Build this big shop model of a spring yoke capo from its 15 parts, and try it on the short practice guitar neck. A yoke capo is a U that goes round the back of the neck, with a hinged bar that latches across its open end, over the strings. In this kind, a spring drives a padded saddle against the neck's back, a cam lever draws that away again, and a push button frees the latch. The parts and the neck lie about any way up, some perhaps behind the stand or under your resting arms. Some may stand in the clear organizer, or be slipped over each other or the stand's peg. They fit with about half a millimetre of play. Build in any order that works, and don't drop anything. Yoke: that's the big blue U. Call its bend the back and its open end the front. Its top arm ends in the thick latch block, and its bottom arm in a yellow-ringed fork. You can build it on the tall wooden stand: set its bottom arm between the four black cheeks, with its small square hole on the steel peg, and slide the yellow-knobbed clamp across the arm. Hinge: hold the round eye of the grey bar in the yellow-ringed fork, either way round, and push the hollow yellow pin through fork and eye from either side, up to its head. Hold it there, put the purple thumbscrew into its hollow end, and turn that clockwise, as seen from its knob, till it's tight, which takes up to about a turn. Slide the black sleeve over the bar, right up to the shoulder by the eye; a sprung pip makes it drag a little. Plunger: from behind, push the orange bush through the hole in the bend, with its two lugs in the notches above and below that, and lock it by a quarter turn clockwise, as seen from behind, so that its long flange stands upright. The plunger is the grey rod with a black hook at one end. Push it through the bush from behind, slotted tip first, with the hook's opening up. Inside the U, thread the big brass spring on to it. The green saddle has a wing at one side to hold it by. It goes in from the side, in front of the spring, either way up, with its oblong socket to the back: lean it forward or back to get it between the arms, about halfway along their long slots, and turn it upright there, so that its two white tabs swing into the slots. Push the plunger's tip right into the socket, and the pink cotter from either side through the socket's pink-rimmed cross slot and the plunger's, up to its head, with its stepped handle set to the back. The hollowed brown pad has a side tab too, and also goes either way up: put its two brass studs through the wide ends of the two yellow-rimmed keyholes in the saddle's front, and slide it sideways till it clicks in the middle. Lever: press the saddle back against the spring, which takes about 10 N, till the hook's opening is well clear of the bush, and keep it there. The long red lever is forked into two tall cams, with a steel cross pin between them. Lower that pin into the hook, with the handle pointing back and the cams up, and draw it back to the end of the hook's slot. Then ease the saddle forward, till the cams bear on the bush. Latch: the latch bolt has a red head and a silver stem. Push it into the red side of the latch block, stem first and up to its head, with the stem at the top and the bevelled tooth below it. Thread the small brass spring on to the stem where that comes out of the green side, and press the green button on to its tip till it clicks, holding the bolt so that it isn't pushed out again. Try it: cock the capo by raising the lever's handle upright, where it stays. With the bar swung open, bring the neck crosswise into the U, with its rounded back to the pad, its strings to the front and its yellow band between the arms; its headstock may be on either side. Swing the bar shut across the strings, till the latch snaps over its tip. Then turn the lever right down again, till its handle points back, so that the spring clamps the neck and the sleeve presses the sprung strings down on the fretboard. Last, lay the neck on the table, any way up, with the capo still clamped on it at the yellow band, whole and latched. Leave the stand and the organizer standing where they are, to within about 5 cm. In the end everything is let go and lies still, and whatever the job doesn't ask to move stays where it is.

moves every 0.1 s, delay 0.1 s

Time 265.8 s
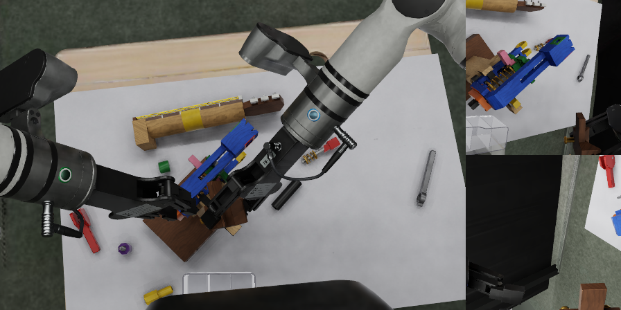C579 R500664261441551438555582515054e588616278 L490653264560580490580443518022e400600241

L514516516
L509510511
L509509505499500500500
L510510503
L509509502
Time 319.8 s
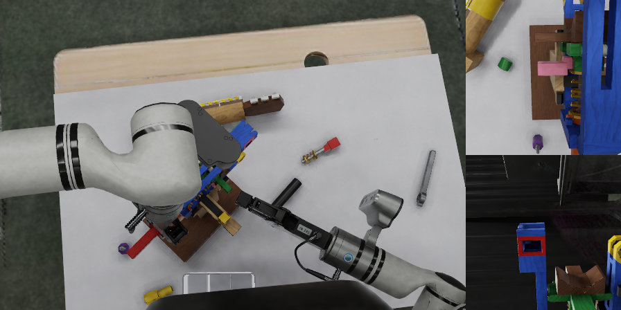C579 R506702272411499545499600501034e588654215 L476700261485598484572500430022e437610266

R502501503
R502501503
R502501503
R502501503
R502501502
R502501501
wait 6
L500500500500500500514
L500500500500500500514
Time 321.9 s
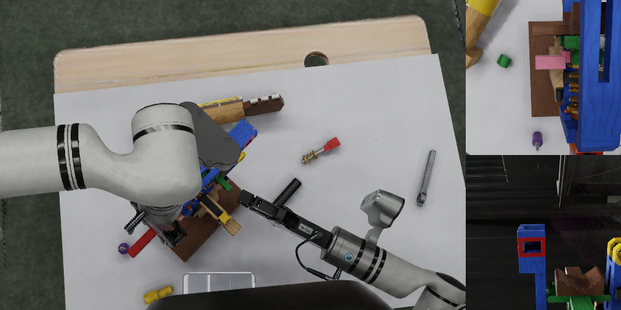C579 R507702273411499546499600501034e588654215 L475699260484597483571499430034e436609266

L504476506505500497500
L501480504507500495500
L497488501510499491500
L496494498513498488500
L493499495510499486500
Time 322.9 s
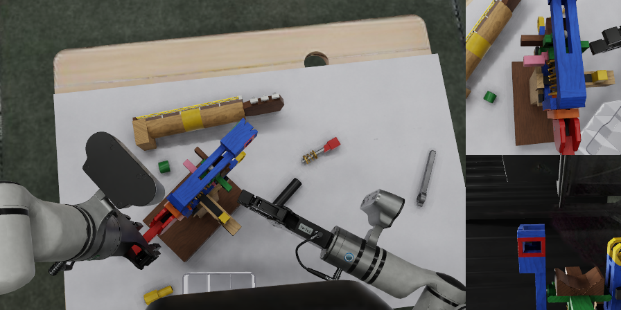C579 R507702273411499546499600501034e588654215 L473691256524597502567485427034e402605241

L495503499507497483500
L496503498509497484500
L495503498511495487500
L494503500513494488500
L494503499515494491500
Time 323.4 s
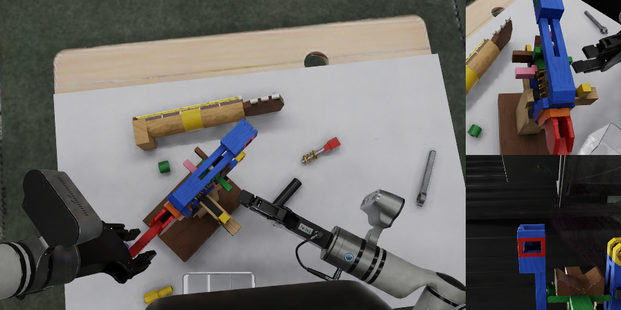C579 R507702273411499546499600501034e588654215 L472692254551585517561479424034e391604208

L492505498515491493500
L492506496516491497500e516504442
L489509496515488500500e521507445
L491511494515489498500
L489514492514491497500
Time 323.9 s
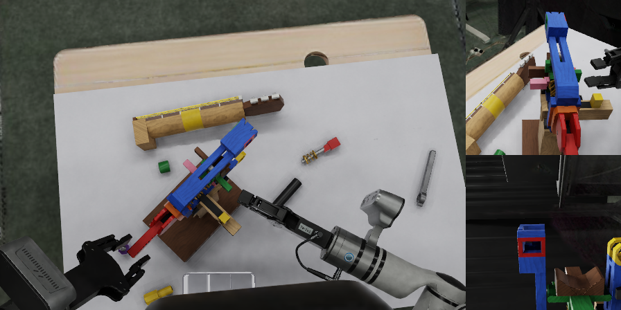C579 R507702273411499546499600501034e588654215 L469695252553571547570495428034e396605182

L485514495513494494500
L492509498513498492500
L498504500512502494500e504521503
L500503500509501494500e507519493
L499504499507501495500
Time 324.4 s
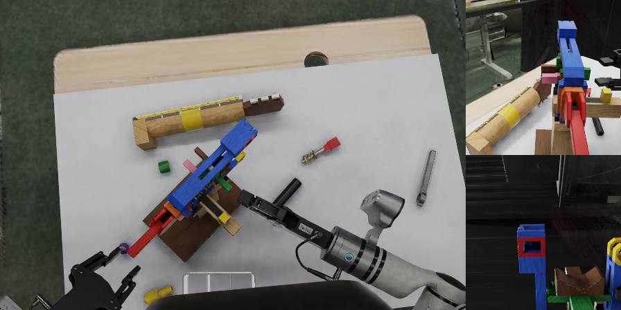C579 R507702273411499546499600501034e588654215 L464702248555554563575500434034e394609190

L500504498506500496500
L500503500505500496500e508514490
L500503499504500496500e509513488
L499503498505501498500
L500503498505500497500
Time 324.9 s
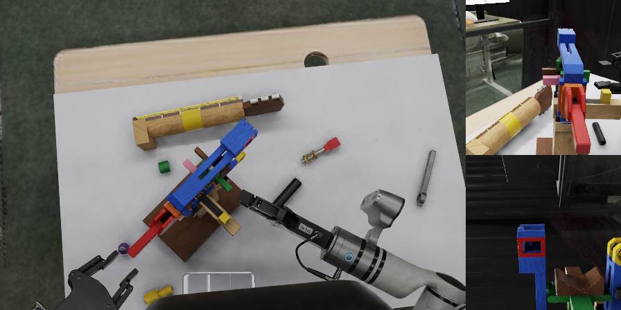C579 R507702273411499546499600501034e588654215 L463705247559545567575500434034e398617186

L501501500503500497500
L502499500e505503491
L501498501e504500491
hold
hold
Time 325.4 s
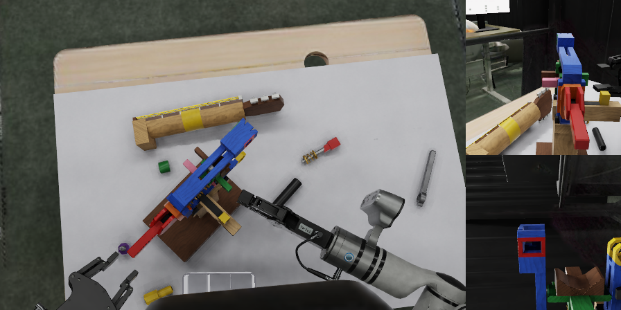C579 R507702273411499546499600501034e588654215 L463706247560541569575500434034e401620184

hold
hold
L505502506500500500466
L511506512500500501466
L513506515500500501480
L512504514e508509494
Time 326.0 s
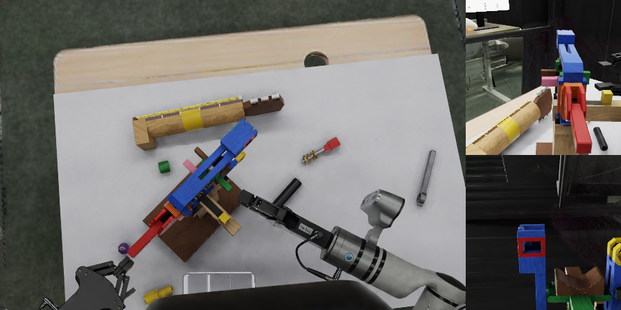C579 R507702273411499546499600501034e588654215 L466707250560542569576500434000e401622184

L508498510e506503491
L504494503
L499489499
L496485497
L496482497
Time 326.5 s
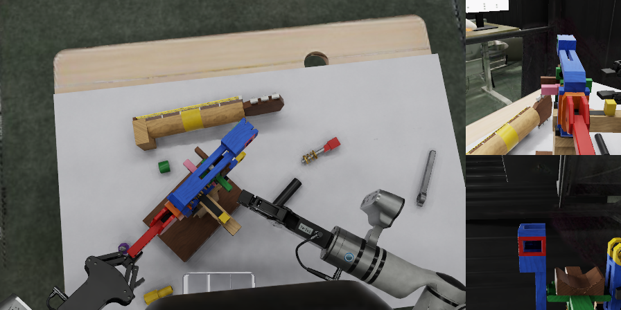C579 R507702273411499546499600501034e588654215 L468705252559542568575500434000e402621182

L498479500
L501476503
L502475505
L505474508
L507474510503500498500
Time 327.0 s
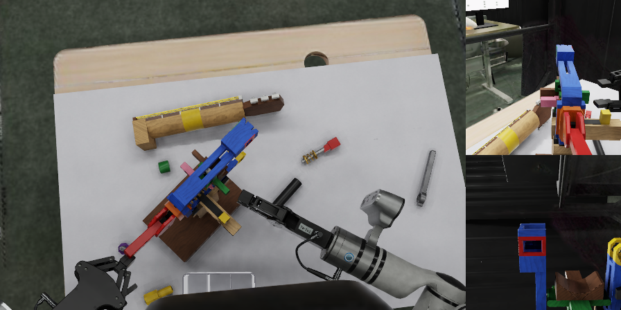C579 R507702273411499546499600501034e588654215 L467698251559545567576500434000e400613180

L510475514503500498500
L513475517503500498500
L515476518504500497500e502500496
L514478518505500497500e503503496
L513480517505500497500
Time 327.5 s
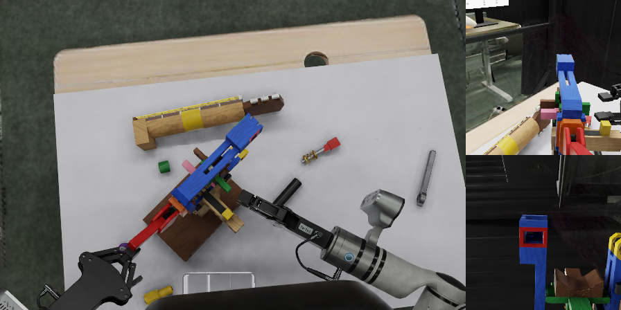C579 R507702273411499546499600501034e588654215 L470693254558547567576499435000e399610178

L511482513504500497500
L510483512504500497500
L511483513504500497500
L511483514505500497500
L511483514505500497500
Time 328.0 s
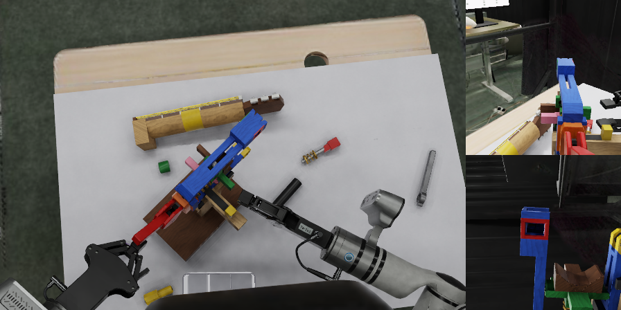C579 R507702273411499546499600501034e588654215 L473692257558547567576500435000e400611178

L511483513504500497500
L511482513504500497500
L509483511505500497500
L508485510505500497500
L507485509504501497500
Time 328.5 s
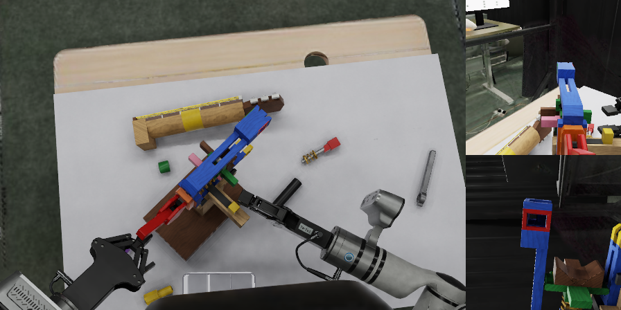C579 R507702273411499546499600501034e588654215 L474691259558547567576500435000e400612178

L506485508504501497500
L506486508504500497500
L506485508504500497500
L506485508504500497500
L506485508504500497500
L506485508504500497500
L506485508504500497500
L506485508504500497500
L506485508504500497500
L506485508504500497500
L506485508504500497500
L499482500504500497500
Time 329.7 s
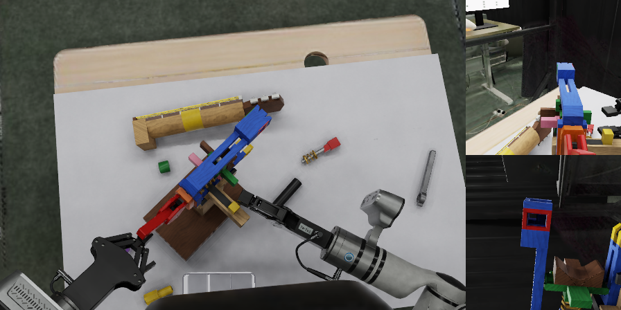C579 R507702273411499546499600501034e588654215 L475691259558547567576499435000e400612178

L492479491505500497500
L489481489506501496500
L489490489506501495500
L486517485505501497500
L490526487506500495500
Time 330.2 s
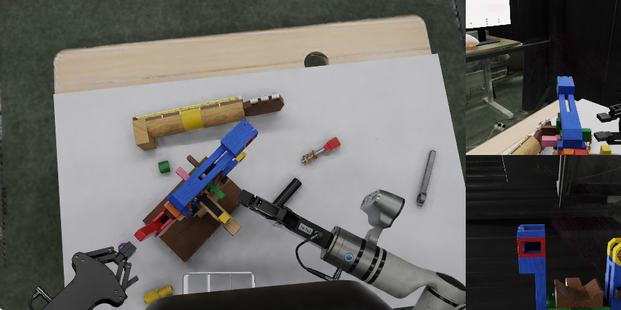C579 R507702273411499546499600501034e588654215 L469688253560539570576500435000e399609178

L494525491506500494500
L499511496504501496500
L500508498504501497500
L498513497505501497500
L498515496503501497500
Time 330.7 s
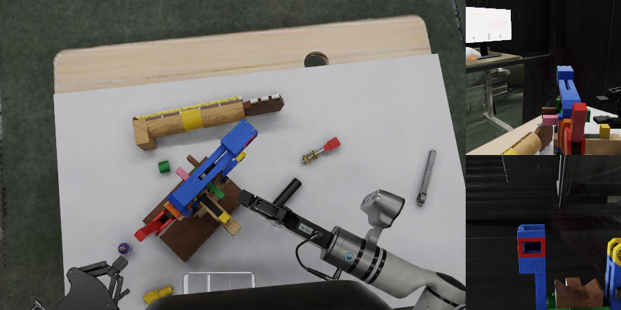C579 R507702273411499546499600501034e588654215 L465698249563529572576500435000e404622180

L500509498503500497500
L500507498503500498500
L501506498502501498500
L500505499
L500504499502500499500
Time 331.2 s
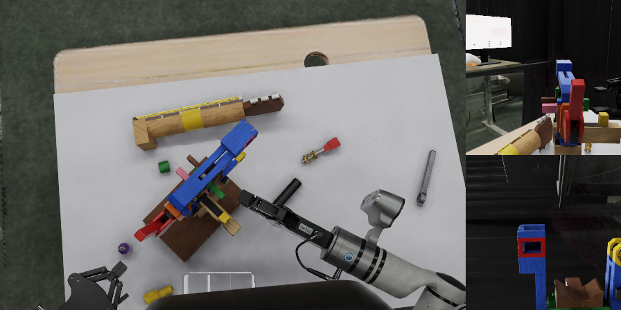C579 R507702273411499546499600501034e588654215 L464703248564524573576500435000e409631182

L500504498
L501504499502501498500
L500504499
hold
hold
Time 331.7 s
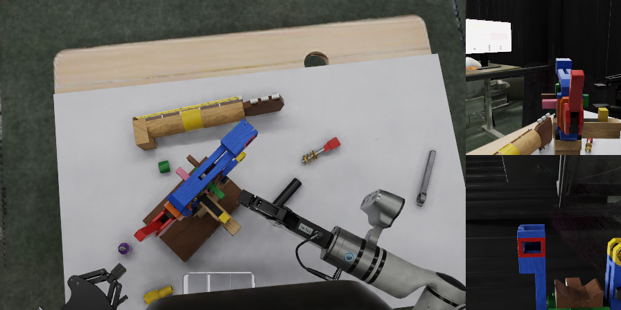C579 R507702273411499546499600501034e588654215 L463706247564521574576500434000e412636184

hold
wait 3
L506501507
L511503513
L512503515
L510502515
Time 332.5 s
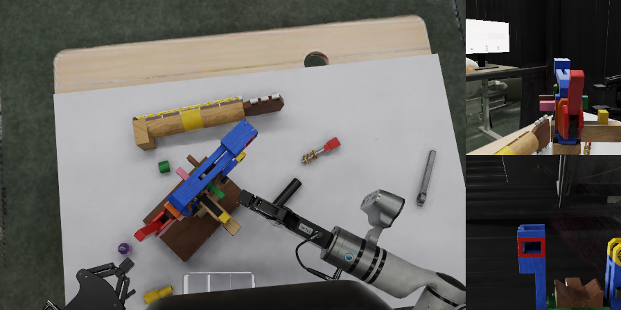C579 R507702273411499546499600501034e588654215 L466706250565521573575500434000e412636185

L506497510
L502492505
L496489500
L494486497
L494485497
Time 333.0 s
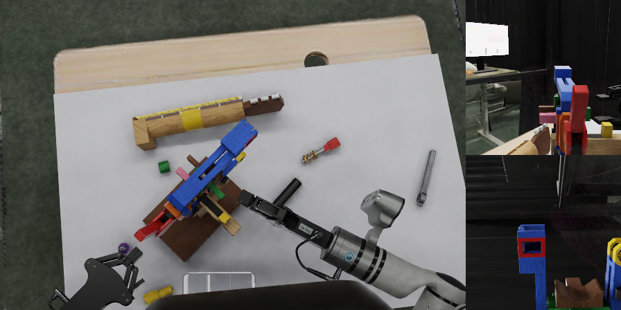C579 R507702273411499546499600501034e588654215 L469703253565520573575500434000e410634185

L495484498
L497484500
L498484501
L501485504
L502486506
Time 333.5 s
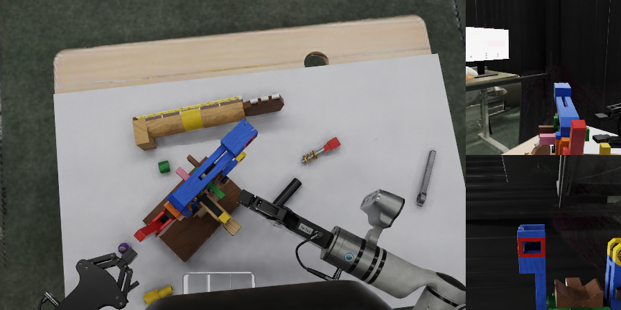C579 R507702273411499546499600501034e588654215 L469693253565520573575500434000e405626182

L505487508
L506490509
L507493509
L506495509
L505496508
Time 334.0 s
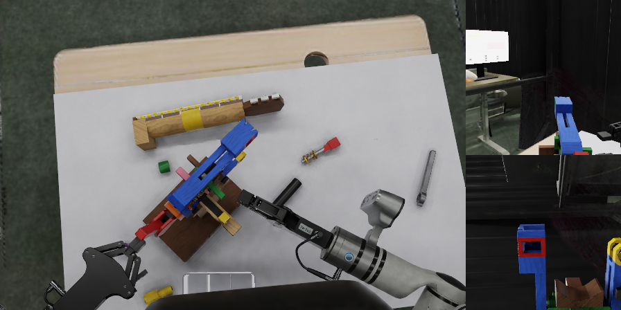C579 R507702273411499546499600501034e588654215 L473688257565521573575500434000e403622181

L502497505
L502497505
L503497506
L504497506
L504497506
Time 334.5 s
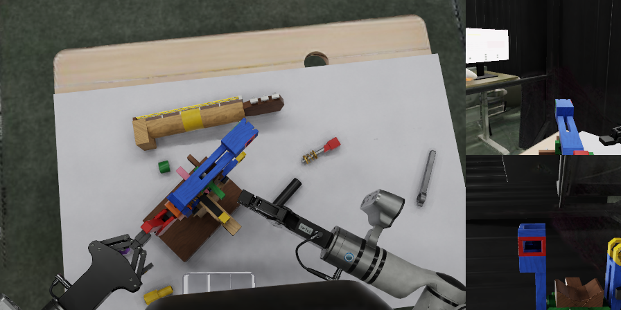C579 R507702273411499546499600501034e588654215 L475687259565522573575500434000e403622181

L504497506
L504497506
L502498505
L500499503
hold
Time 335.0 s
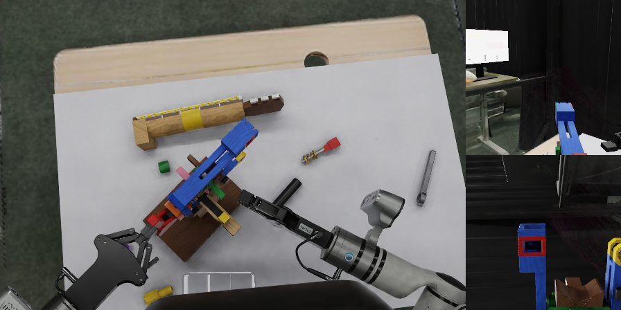C579 R507702273411499546499600501034e588654215 L477686261565521573575500434000e403623182

hold
hold
hold
hold
hold
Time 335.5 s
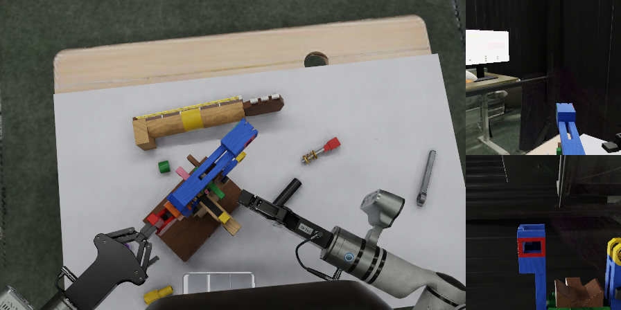C579 R507702273411499546499600501034e588654215 L477686262565521573575500434000e403623182

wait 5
L494499494
L490498489
L489499486
L494500491
L495500492
L495499491
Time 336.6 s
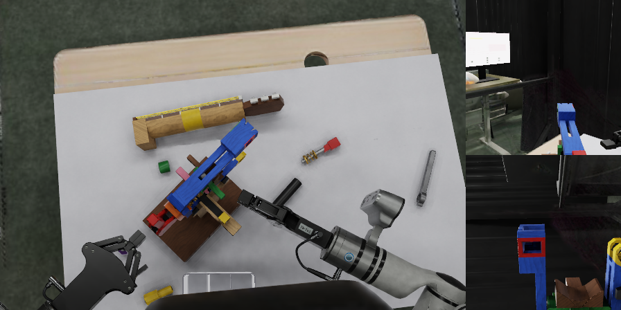C579 R507702273411499546499600501034e588654215 L473685258564520574575500434000e402620181

L495500491
L496500493
L496500493
L496500493
L496501493
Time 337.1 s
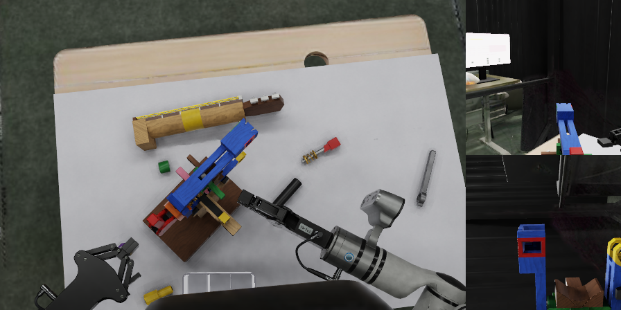C579 R507702273411499546499600501034e588654215 L471684256564520574575500434000e402619180

L497501494
L498501496
L499501497
L500501497
L500501498
L500501498
L500501498
L500501498
L500501498
L500501498
hold
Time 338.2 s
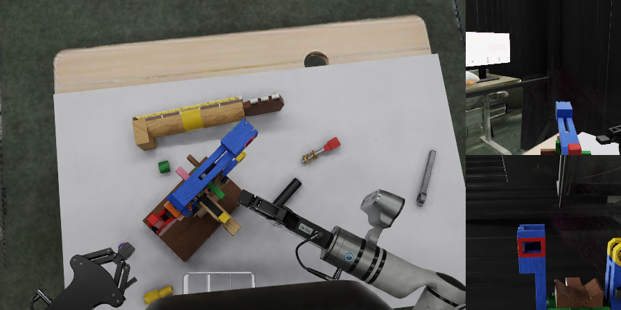C579 R507702273411499546499600501034e589654215 L470684254564521574575500434000e402618179

hold
hold
R514506501496498494484
R527512502492496488484
R525513501495498489490
R524514500495498489500
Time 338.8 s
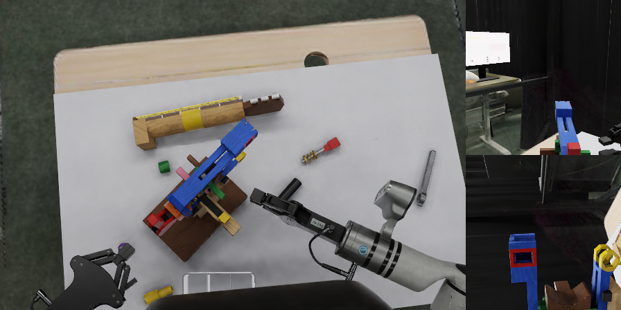C579 R513704274410510543508600494019e597650213 L470684254564521574575500434000e402618179

R528514500492496487500
R524512502495498490500
R524512501495497490500e519486502
R528513500492495487500
R524510503496497489500
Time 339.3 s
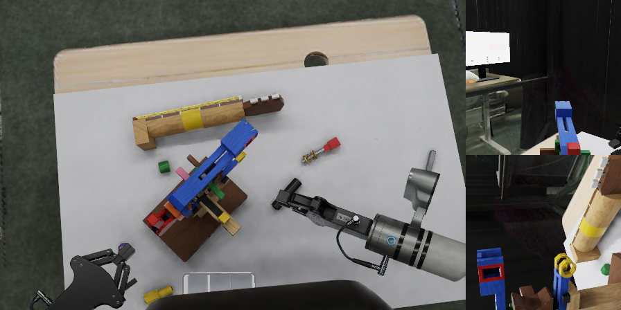C579 R524710274412531535526595483019e609643213 L470684254564521574575500434000e402618179

R523511501496497490500
R527513500492496487500
R523510503495497490500
R524509503496497490500e512486513
R529513500492496487500e514481519
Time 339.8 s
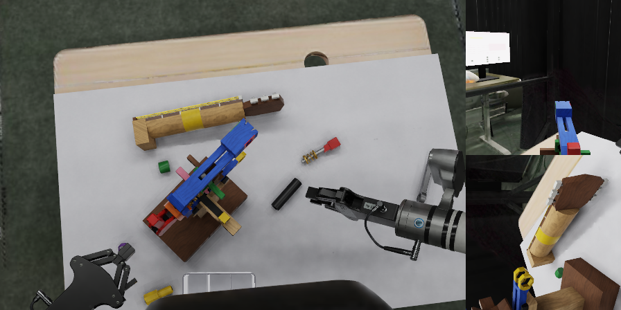C579 R537716275418550527544586474019e619633221 L470684254564521574575500434000e402618179

R523509503496496490500
R523509503496496490500
R528513500492496487500
R522508505496497490500
R522508505496496491500
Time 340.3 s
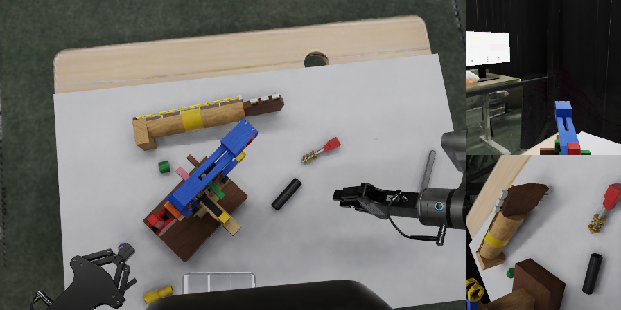C579 R550721275428568515562572467019e624624232 L470684254564521574575500434000e402618179

R529512500492496488500
R523508504496497490500
R522508505496496490500
R528512501492495488500e494493523
R521507505496496491500e496497513
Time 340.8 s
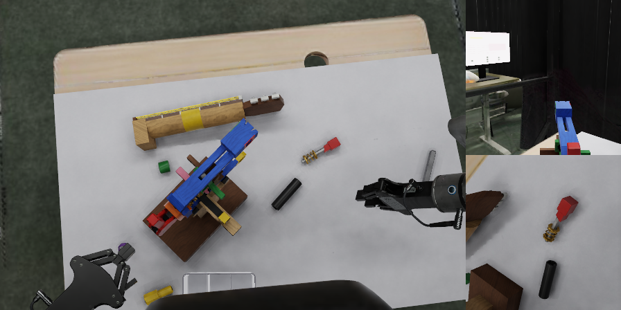C579 R562727275442581501575555463019e624618243 L470684254564521574575500434000e402618179

R520508502496496491500
R527512500492496488500
R520508504495497491500
R518507503495496492500
R527512499491496488500
